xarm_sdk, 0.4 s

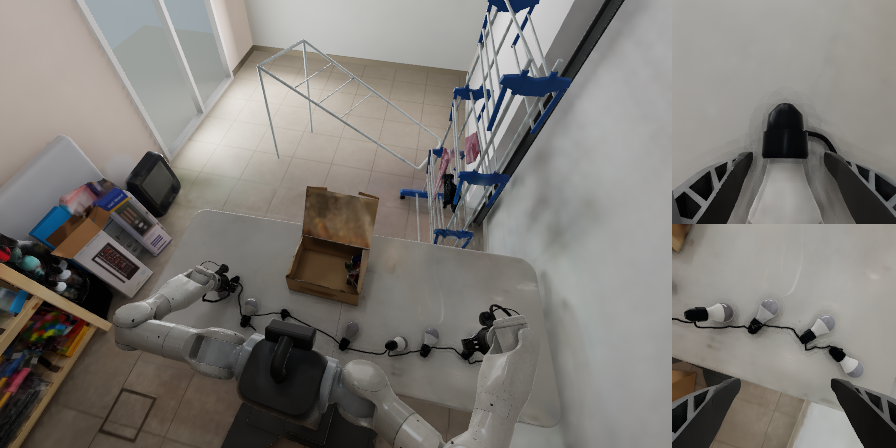R 226 -536 370, 21 2 -98, 37 -93 6, 78. L 354 455 37, 39 -11 -91, -24 -97 1, 63. Camera -139 -166 1412, 56 14 -82, 24 -97 0
right.set_servo_cartesian([225.8, -535.8, 370.0, 176.6, -11.8, 22.5])
right.set_gripper_position(807)
left.set_servo_cartesian([354.2, 454.9, 37.2, 179.4, -23.8, -13.5])
left.set_gripper_position(648)

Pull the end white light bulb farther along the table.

right.set_servo_cartesian([225.9, -535.7, 369.9, 176.6, -11.7, 22.5])
right.set_gripper_position(812)
left.set_servo_cartesian([358.4, 455.6, 29.7, 179.6, -23.9, -13.5])
left.set_gripper_position(642)
